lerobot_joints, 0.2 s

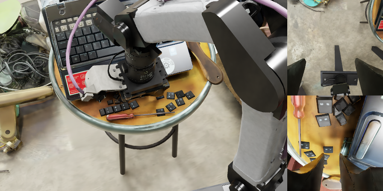R joints 29 102 61 -47 0 -68, 273 -116 26, 3 1 -100, 99 12 3, 26. L joints 12 86 110 -87 5 9, 277 280 317, 47 2 -88, 3 -100 0, 87. Camera -120 4 713, 48 -12 -87, -23 -97 0
{"right_j1.pos": 29.0, "right_j2.pos": 102.4, "right_j3.pos": 61.1, "right_j4.pos": -47.1, "right_j5.pos": 0.1, "right_j6.pos": -67.9, "right_grip.pos": 29, "left_j1.pos": 11.9, "left_j2.pos": 85.9, "left_j3.pos": 110.4, "left_j4.pos": -86.7, "left_j5.pos": 4.8, "left_j6.pos": 9.1, "left_grip.pos": 100}

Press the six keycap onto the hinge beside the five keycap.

{"right_j1.pos": 29.0, "right_j2.pos": 105.9, "right_j3.pos": 61.4, "right_j4.pos": -47.5, "right_j5.pos": 0.1, "right_j6.pos": -67.9, "right_grip.pos": 28, "left_j1.pos": 11.9, "left_j2.pos": 85.9, "left_j3.pos": 110.4, "left_j4.pos": -86.7, "left_j5.pos": 4.8, "left_j6.pos": 9.1, "left_grip.pos": 100}
